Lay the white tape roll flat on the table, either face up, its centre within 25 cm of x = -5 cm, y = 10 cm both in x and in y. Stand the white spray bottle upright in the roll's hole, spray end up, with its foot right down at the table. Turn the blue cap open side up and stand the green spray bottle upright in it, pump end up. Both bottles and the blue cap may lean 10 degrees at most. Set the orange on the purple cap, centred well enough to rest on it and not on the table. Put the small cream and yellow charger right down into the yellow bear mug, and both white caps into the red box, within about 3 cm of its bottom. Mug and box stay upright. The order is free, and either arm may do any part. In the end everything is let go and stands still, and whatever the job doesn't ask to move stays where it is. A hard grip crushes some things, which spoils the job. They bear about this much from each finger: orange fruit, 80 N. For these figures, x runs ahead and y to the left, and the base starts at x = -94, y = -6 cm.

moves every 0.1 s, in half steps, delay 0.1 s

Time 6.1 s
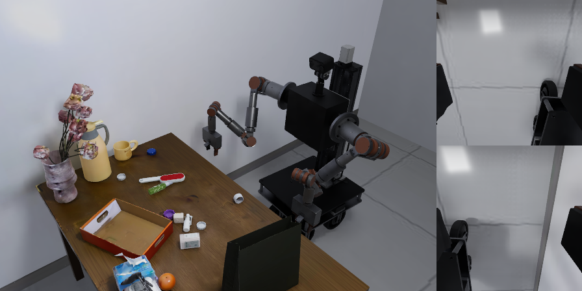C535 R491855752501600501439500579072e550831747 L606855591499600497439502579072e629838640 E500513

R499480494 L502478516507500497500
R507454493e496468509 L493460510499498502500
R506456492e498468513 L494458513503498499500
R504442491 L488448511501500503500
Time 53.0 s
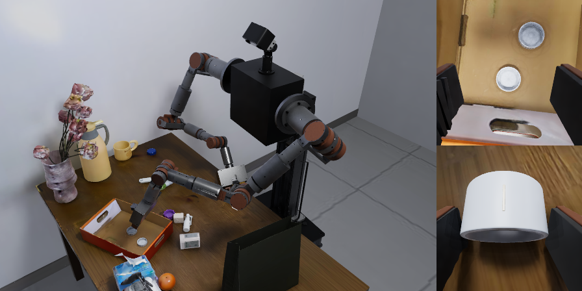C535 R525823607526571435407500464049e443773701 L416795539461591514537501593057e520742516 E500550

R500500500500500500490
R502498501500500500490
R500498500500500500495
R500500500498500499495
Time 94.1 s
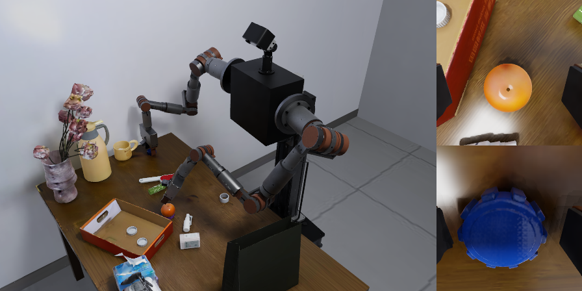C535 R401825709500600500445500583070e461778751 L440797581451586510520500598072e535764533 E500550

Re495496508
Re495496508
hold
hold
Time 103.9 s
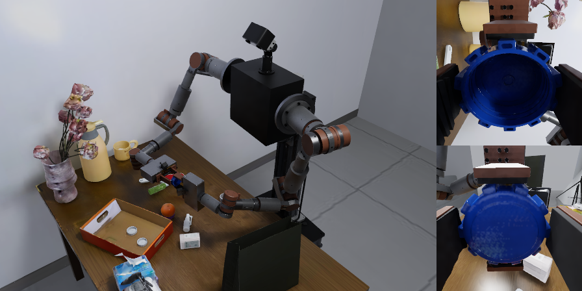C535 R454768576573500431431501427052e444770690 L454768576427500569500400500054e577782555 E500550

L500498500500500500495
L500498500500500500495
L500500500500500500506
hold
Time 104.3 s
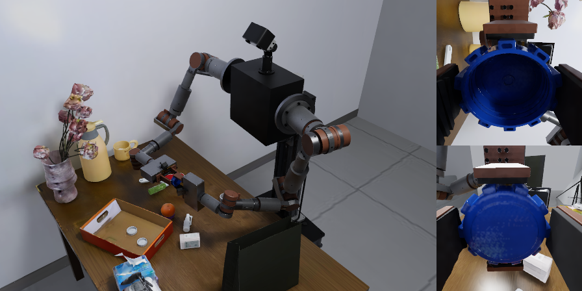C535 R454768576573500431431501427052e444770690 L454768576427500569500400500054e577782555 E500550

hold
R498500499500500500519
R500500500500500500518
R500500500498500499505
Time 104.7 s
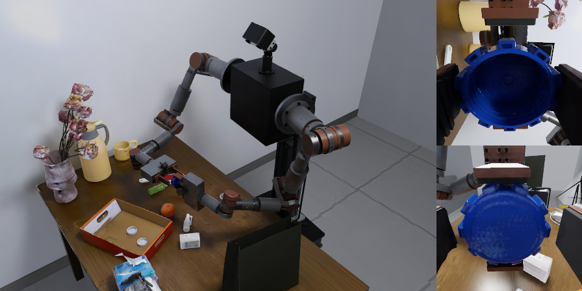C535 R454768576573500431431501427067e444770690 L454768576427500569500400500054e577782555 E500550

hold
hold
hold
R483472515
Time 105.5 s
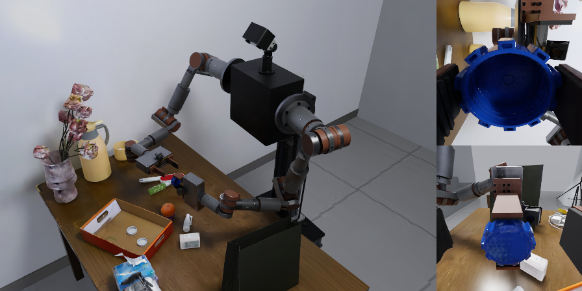C535 R448758582573499432432501427070e439769693 L454768576427500569500400500054e577782555 E500550

R492494505
hold
hold
R489490529e498506518
R471474584e498514553
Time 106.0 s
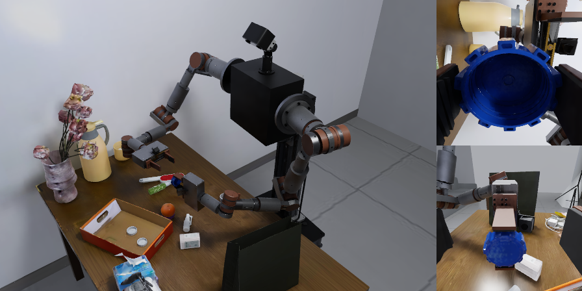C535 R445754585573499432432500427070e437769696 L454768576427500569500400500054e577782555 E500550

R468476593e498516560
R483494546e500508531
R493502507
hold
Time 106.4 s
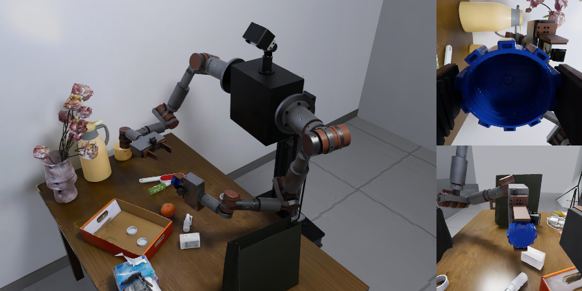C535 R440750598573499431431500427070e436771703 L454768576427500569500400500054e577782555 E500550

hold
hold
R504504500500498504500e499498502
R520516498503496514500e494496501
R538536495507490523500e489492503
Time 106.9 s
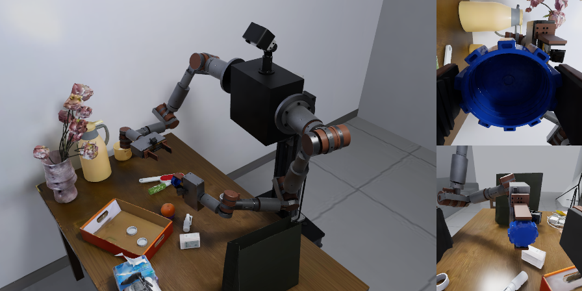C535 R442751598573501432432499427070e436771704 L454768576427500569500400500054e577782555 E500550

R550554498509484534500e480486502
R556570504512482545500e476484501
R557588514513478555500e472480504
R546600524513474562500e466476505
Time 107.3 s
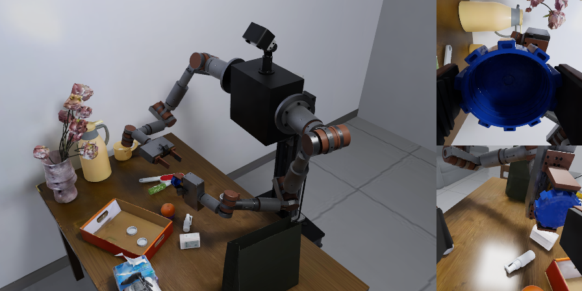C535 R453765598577529443444487418070e432768704 L454768576427500569500400500054e577782555 E500550

R534610536512470568500e465472504
R515610544511468570500e462470507
R495608553509466572500e460466508
R473602559507462575500e460464508
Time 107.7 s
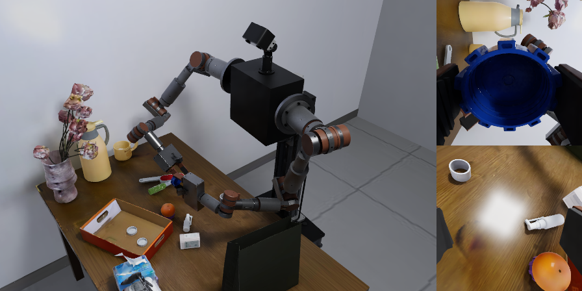C535 R459790607561571464475473407070e424762706 L454768576427500569500400500054e577782555 E500550

R453588560506462574500e460462511
R440572559505462571500e462462512
R429556557504460569500e464462513
R425536548502462560500e465462514
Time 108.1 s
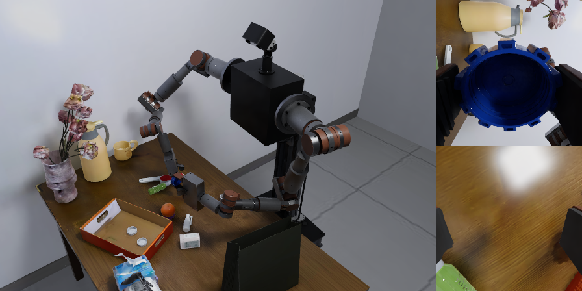C535 R448809620521596480519476405070e416754708 L454768576427500569500400500054e577782555 E500550

R427522542501466555500e470464514
R434512534503470549500e474468512
R444504529502472542500e478472510
R456498522500478533500e481476512
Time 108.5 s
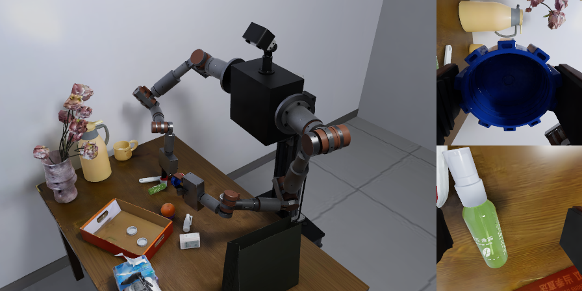C535 R433813629486597482550492414070e410747711 L454768576427500569500400500054e577782555 E500550

R468496513501484522500e488482509
R481498507500490512500e492490505
R493498503e498496503
hold
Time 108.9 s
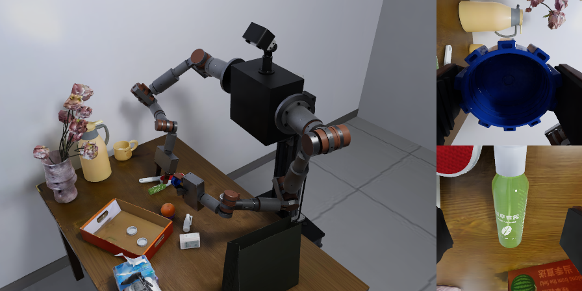C535 R427813631473594480559500419070e408744712 L454768576427500569500400500054e577782555 E500550

hold
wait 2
L503504511497504498500e500500500
L512520541490514494500e493500496
L525540577481526488500e487500490
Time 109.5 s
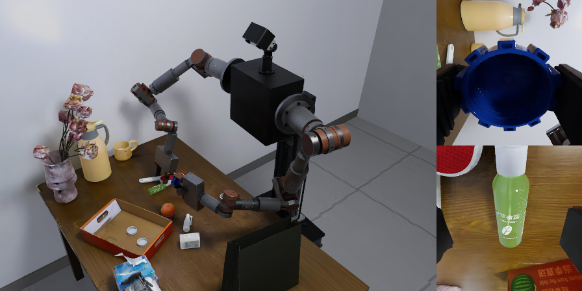C535 R427813631473594480559500419070e408744713 L454770578429503571499400502054e576782555 E500550

L542560599471536482500e479500485
L558580607460544477500e472498480
L576598597450548474500e467496477
L590612575441548473500e464494478
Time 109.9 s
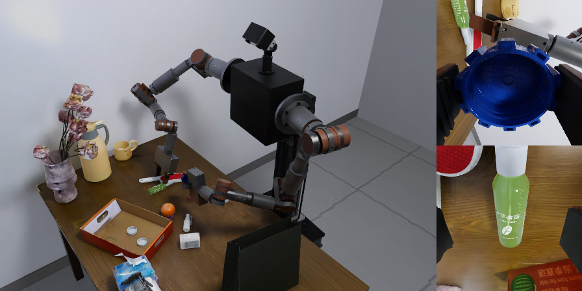C535 R427813631473594480559500419070e408744713 L466786599455532583488405530054e572782552 E500550

L592616541434544473500e463494477
L589610501429538474500e463492477
L579596467424530478500e463490479
L565576441424522486500e467490482
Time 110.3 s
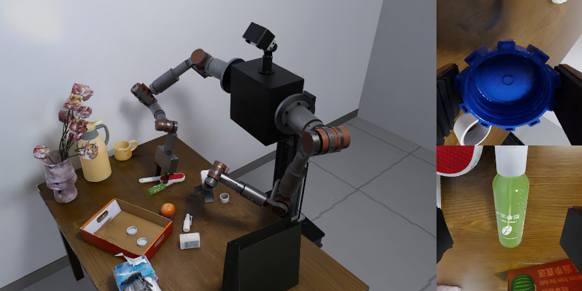C535 R427813631473594480559500419070e408744713 L486811604491578562486437577054e564780547 E500550

L548554426428516491500e470490484
L531532423437510496500e472490488
L519514432447508502500e479492489
L511504448460504503500e484494492
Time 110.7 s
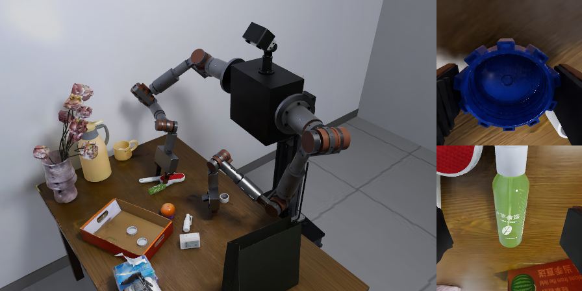C535 R427813631473594480559500419070e408744713 L495821588501599515493485599054e558779544 E500550

L504498472477502502500e490496496
L501498491493500500500e496498500
hold
hold
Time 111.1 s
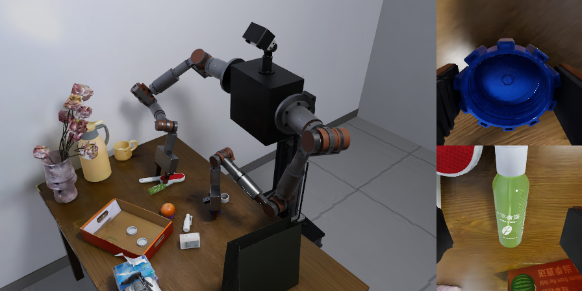C535 R427813631473594480559500419070e408744713 L496822582500600500494500600054e556778543 E500550

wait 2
L500504500
L500506500
L500506500
L500506500
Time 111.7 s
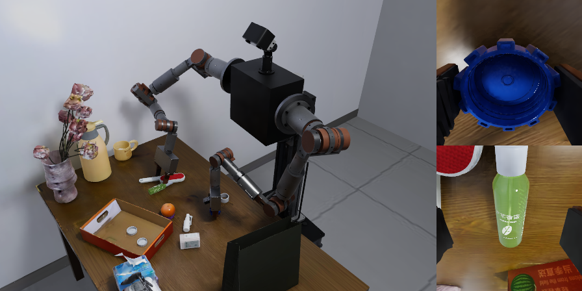C535 R427813631473594480559500419070e408744713 L496822582500600500494500600054e556778543 E500550

L501506498
L500506500
L500504500
L501504498
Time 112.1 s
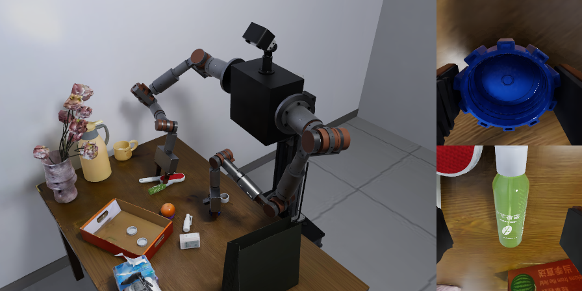C535 R427813631473594480559500419070e408744713 L496823582500600500494500600054e556778542 E500550

L500504500
L500504500
L500504500
L500504500
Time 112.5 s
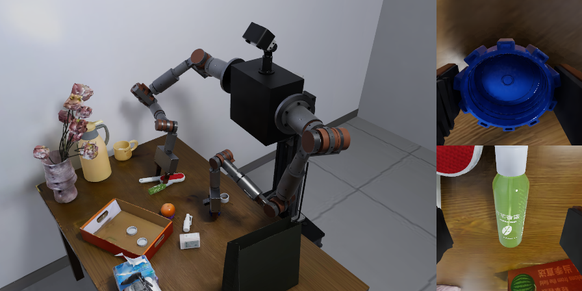C535 R427813631473594480559500419070e408744713 L496824582500600500494500600054e557778542 E500550

L500506500
L500506500
L502504501
hold
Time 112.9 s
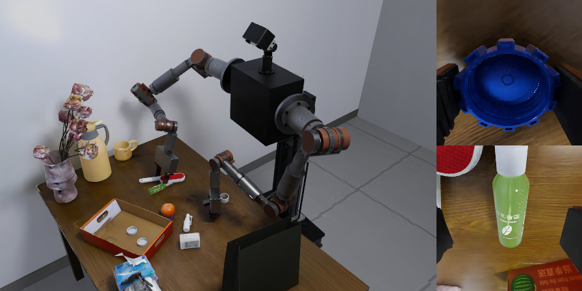C535 R427813631473594480559500419070e408744713 L496825582500600500494500600054e557778542 E500550

hold
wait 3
L501500498500500500514
L500500500500500500514
hold
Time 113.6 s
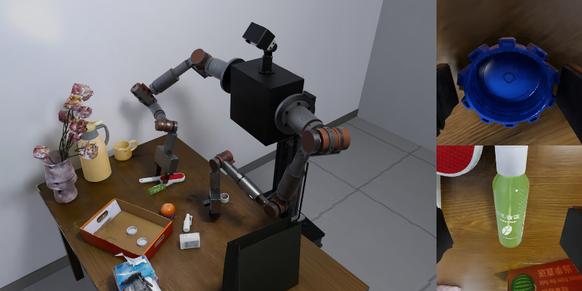C535 R427813631473594480559500419070e408744713 L496826582500600500494500600066e557778542 E500550

hold
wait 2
L500470500
L500440500
L497430501
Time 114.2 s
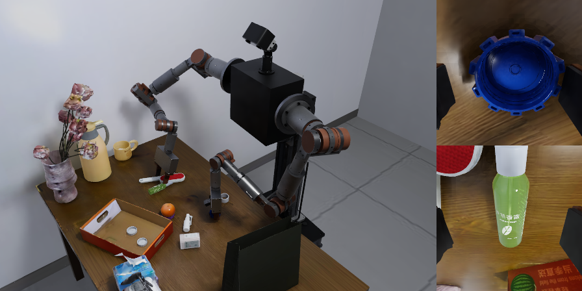C535 R427813631473594480559500420070e408744713 L497822581501600499494501600068e556778543 E500550

L497430501
L497462501
L496492502e491496492
Le495498490
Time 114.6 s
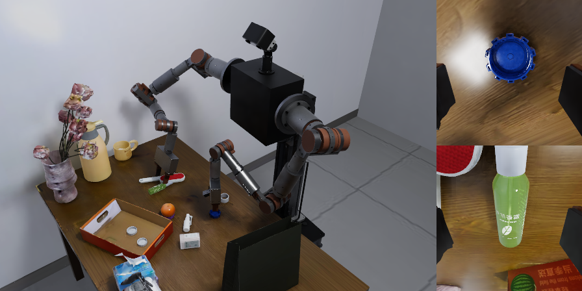C535 R427813631473594480559500420070e408744713 L496811582500600500494500600068e552776545 E500550

hold
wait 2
L500500500500502500500e498498499
L496500500500508500500e495498497
L490500501497516501500e489494495
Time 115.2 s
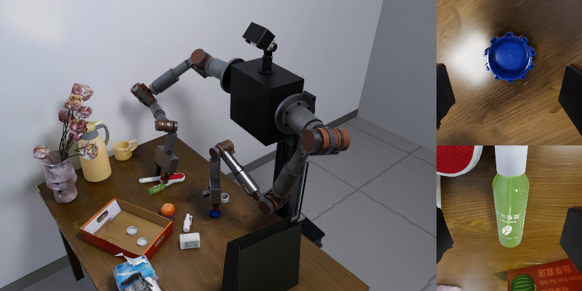C535 R427813631473594480559500420070e408744713 L496811582500600500495500600068e551776544 E500550

L486502500497522501500e485492493
L480504497498528499500e482490491
L477504495497534501500e479488489
L474502496497538501500e477486488
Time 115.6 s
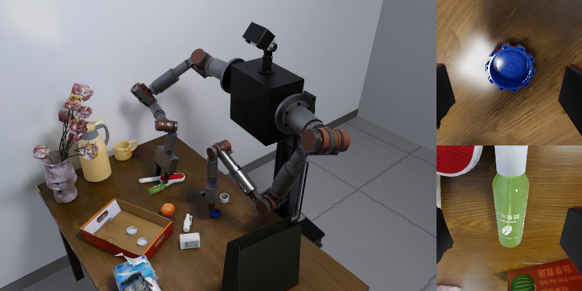C535 R427813631473594480559500420070e408744713 L493812582500600498515502599068e548774542 E500550

L474504493496542500500e472482488
L469504493496546500500e471480486
L468502492495548497500e468478487
L467502489495550497500e466476486
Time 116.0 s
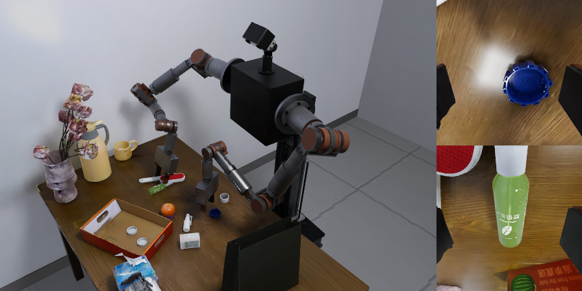C535 R427813631473594480559500420070e408744713 L487813581499600495547504588068e543770539 E500550

L465502488494550499500e469476485
L465502485494550499500e469474485
L465502485495550497500e469474485
L466500483496548495500e469472485
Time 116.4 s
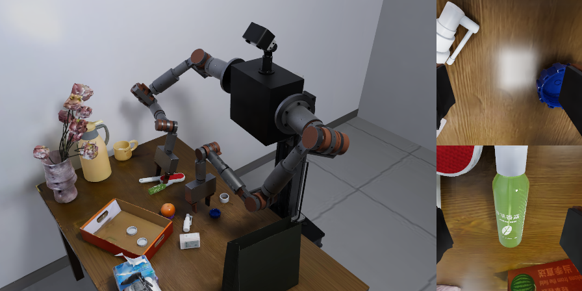C535 R427813631473594480559500420070e408744713 L479813578499600492578506562068e536765537 E500550

L467498482496546495500e469472485
L467498482495544497500e472472488
L468498480495542497500e474474489
L471498479496538495500e476474490
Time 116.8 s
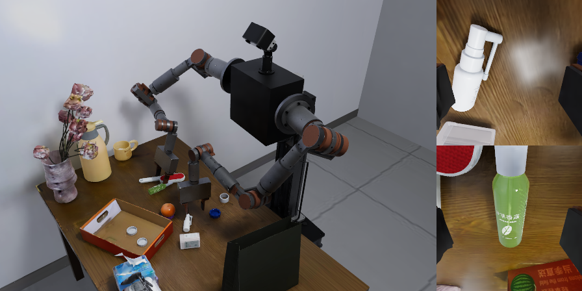C535 R427813631473594480559500420070e408744713 L472814575499599489595504531068e530759534 E500550

L473496483496534495500e478476491
L476496485498530496500e481478493
L481496486498524496500e485482493
L484496488497518498500e487484494
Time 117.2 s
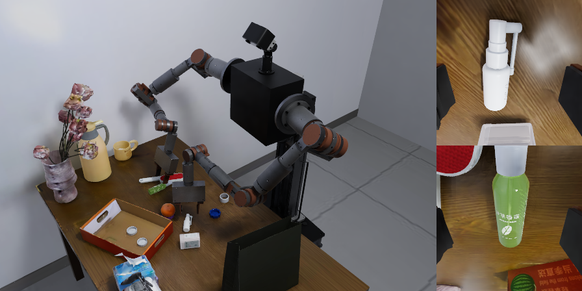C535 R427813631473594480559500420070e408744712 L467813571499599487600501506068e525755532 E500550

L488498493498514499500e492490495
L494500494500508500500e495494497
Le499498497
hold
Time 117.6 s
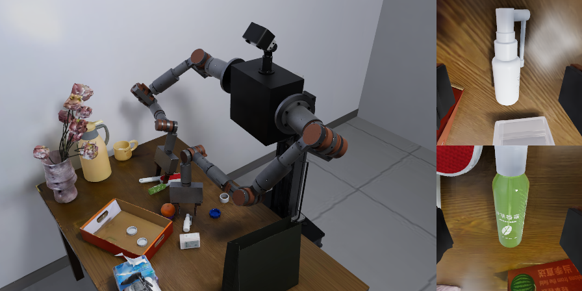C535 R427813631473594480559500420070e408744712 L465813569499599486600500497068e524753531 E500550

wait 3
L500508500500500500495
L498518499500500500495
L499520497499500497491
L501518498499500497491e515520521
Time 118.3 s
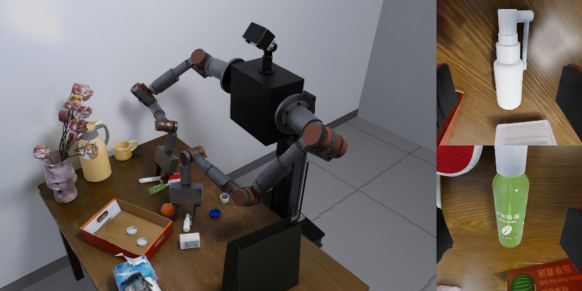C535 R427813631473594480559500420070e408744712 L464815569499599486600500497062e524753531 E500550

L500514500500500500493e518524523
L501514503502498501495
L501510498
L501510498
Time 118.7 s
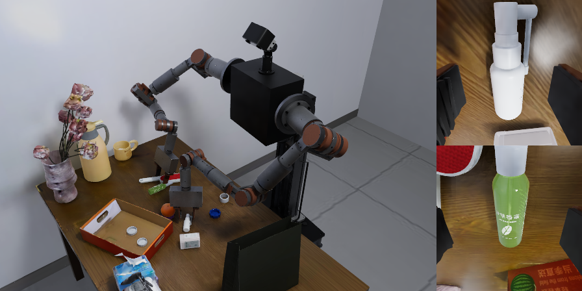C535 R427813631473594480559500420070e408744712 L464818569499599486600500497054e526756534 E500550

L500510500
L500510500e509510515
L501508498e509510515
L502508501
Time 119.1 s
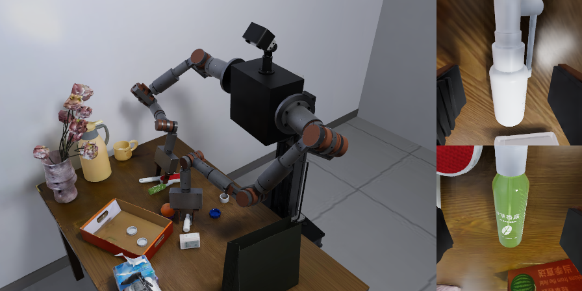C535 R427813631473594480559500420070e408744712 L464821568499599485600500497053e528757535 E500550

L500508500
L500506500
L500506500
L500506500
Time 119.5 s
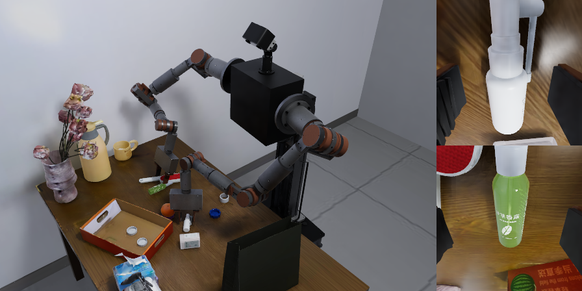C535 R427813631473594480559500420070e408744712 L464822568500599486600500497053e528758535 E500550

L500504500
L500504500
L501504498
L500504500e505506510
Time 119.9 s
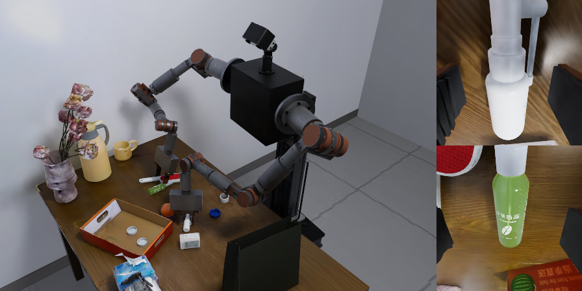C535 R427813631473594480559500420070e408744712 L464823568500599486600500497053e528758536 E500550

L500504500e505506510
L502504501
L500504500
L500504500
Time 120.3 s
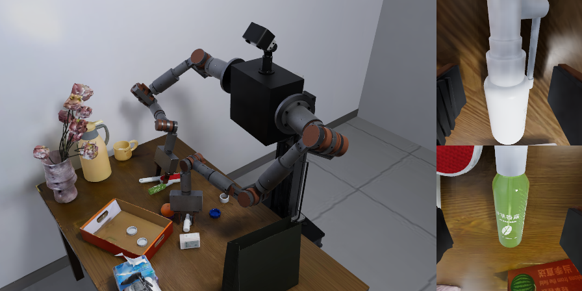C535 R427813631473594480559500420070e408744712 L464824568499599486600500497053e529759537 E500550

L500506500
L500504500
hold
hold
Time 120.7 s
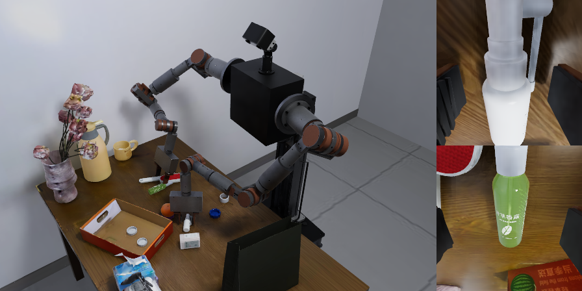C535 R427813631473594480559500420070e408744712 L464825568500599486600500497053e529759537 E500550

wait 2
L500500500500498500495
L500500500500498500495
L500500500500500500490
L500500500500500500490
L500500500500500500490
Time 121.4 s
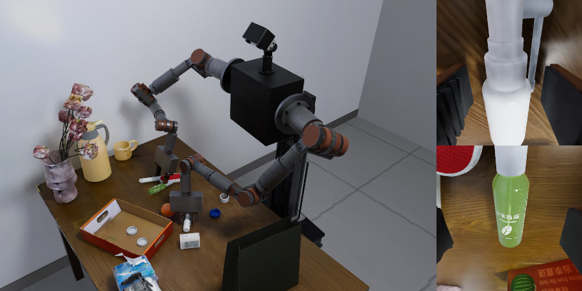C535 R427813631473594480559500420070e408744712 L464825568500599486600500498043e529759537 E500550

L500500500500500500490
L500500500500500500490
L500500500500500500490
L500500500500500500490
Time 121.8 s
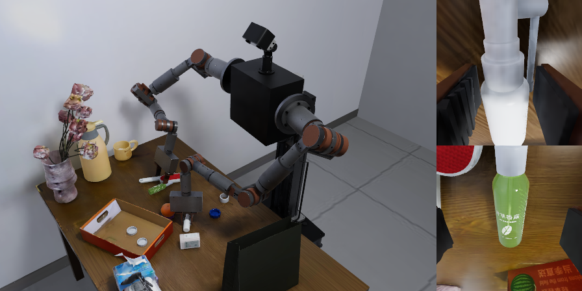C535 R427813631473594480559500420070e408744712 L464825568500599486600500498033e529759537 E500550

L500500500500500500490
L500500500500500500495
L500498500500500500495
L500456500500500500495
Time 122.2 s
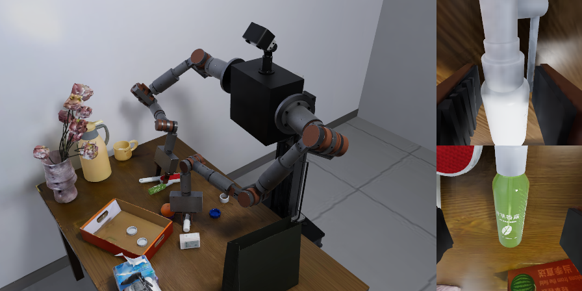C535 R427813631473594480559500420070e408744712 L464825568500599486600500498032e529759537 E500550

L500416500500500500505
L497402501
L497402501
L497402501
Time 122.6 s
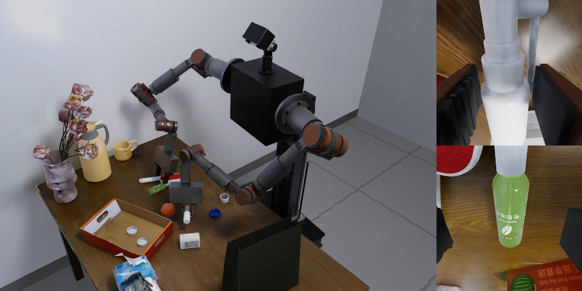C535 R427813631473594480559500420070e408744712 L465809568500599485600499498032e526756536 E500550

L494402501
L497402501e464452487
L497402501e459444482
L496444500
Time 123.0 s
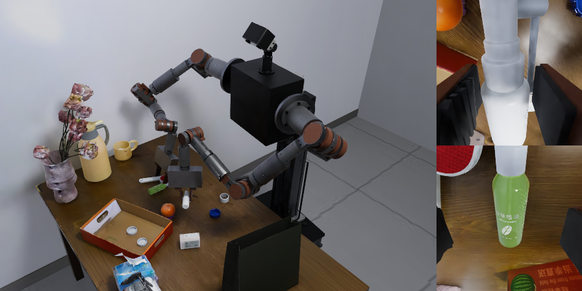C535 R427813631473594480559500420070e408744712 L465787569500599486600499498032e520749536 E500550

L496486500
hold
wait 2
L509512508505502496500e507508500
L533548535525510487500e524534499
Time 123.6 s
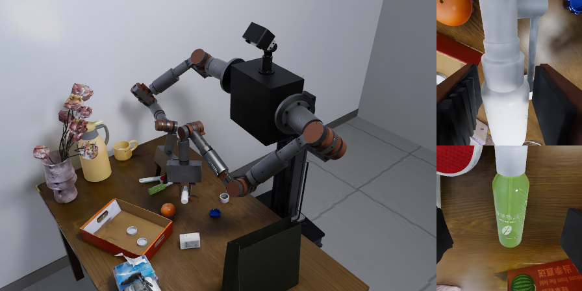C535 R427813631473594480559500420070e408744713 L464783569500599486600500497032e519746535 E500550

L565584569548518476500e553564495
L596600595568520470500e578588497
L615596614586516469500e605602497
L622572618596506475500e629604500
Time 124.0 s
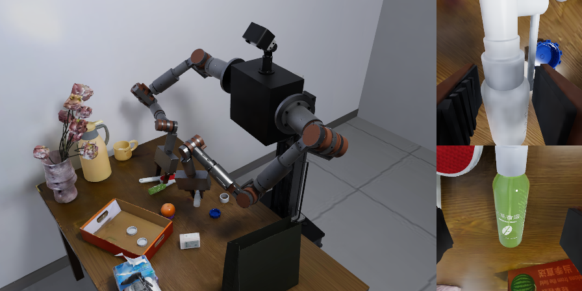C535 R427813631473594480559500419070e408744713 L480800586519594527597486480032e531760534 E500550

L613542610599494484500e648600505
L594518587595480491500e661584511
L570498553585468496500e659564514
L547492522571462499500e650546516
